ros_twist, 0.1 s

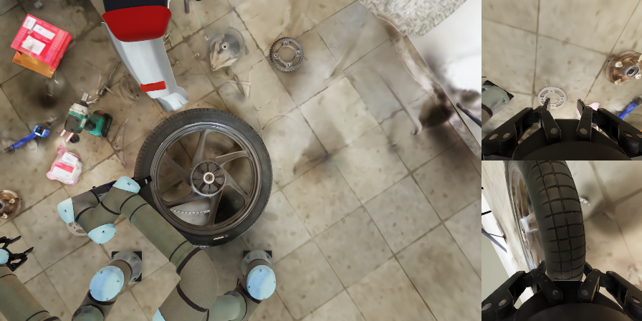R 415 173 183, 34 -58 -74, 0 79 -61, 83. L 149 651 178, 29 -28 -91, 69 72 0, 64. Camera 449 -196 1374, 3 -2 -100, 0 -100 2

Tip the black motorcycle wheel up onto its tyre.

right_twist: {linear: {x: -0.004, y: -0.007, z: 0.020}, angular: {x: 0.03, y: -0.02, z: 0.01}}
right_gripper: {position: 0.060}
left_twist: {linear: {x: 0.000, y: 0.000, z: 0.000}, angular: {x: 0.00, y: 0.00, z: 0.00}}
left_gripper: {position: 0.064}
